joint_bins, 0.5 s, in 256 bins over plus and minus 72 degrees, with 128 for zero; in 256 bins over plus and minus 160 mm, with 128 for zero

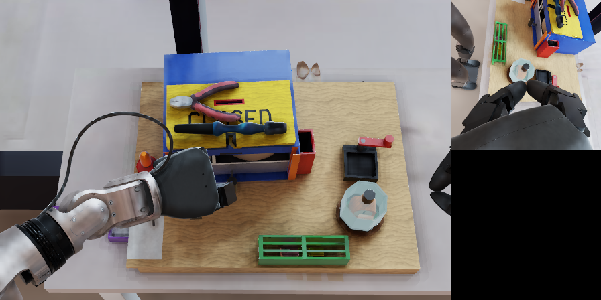R joints -1 -77 6 -5 22 5 3, 304 -245 189, 23 63 -74, 95 2 31, 0, tips -10 74 122, -9 82 120, -47 34 57. L joints -57 58 -67 -1 51 -18 7, 318 69 116, 20 1 -98, 10 -100 0, 18, tips 23 65 119, 27 90 124, 51 33 44. Camera 3 2 892, 45 3 -89, 4 -100 -1

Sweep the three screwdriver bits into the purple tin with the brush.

128 128 128 128 128 128 128 0 128 128 128 128 128 128 128 128 128 134 131 124 142 140 121 152 0 128 128 128 128 128 128 128 128 128
